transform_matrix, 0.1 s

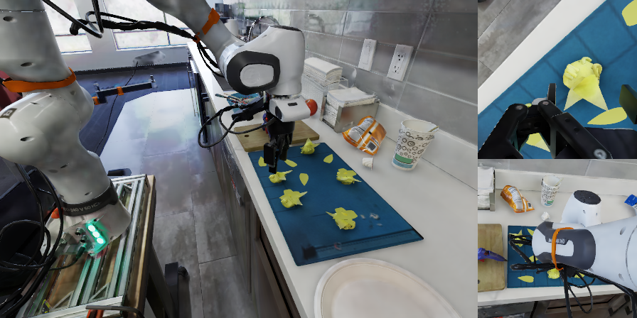R 507 -19 63, 0 0 -100, 70 71 0, 69. Camera 289 -535 451, 17 82 -55, 97 -22 -4
matrix: -0.713 0.701 0.003 0.507 0.701 0.713 0.002 -0.019 -0.001 0.003 -1.000 0.063; gripper: 0.069

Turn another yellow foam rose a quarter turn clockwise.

matrix: -0.712 0.702 -0.001 0.508 0.702 0.712 0.006 -0.019 0.004 0.004 -1.000 0.043; gripper: 0.068
